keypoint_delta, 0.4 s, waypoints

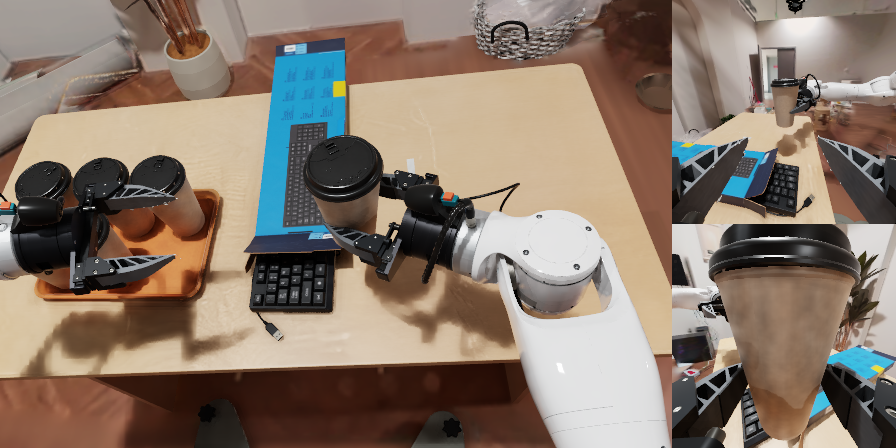R -53 505 335, -88 14 46, 47 0 88, 69. L -271 468 302, 98 14 16, 17 0 -99, 82. Camera 703, -11 84 52, 99 13 0

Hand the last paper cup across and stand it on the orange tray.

R424499515504501426449499431 L519499525482498446524498457
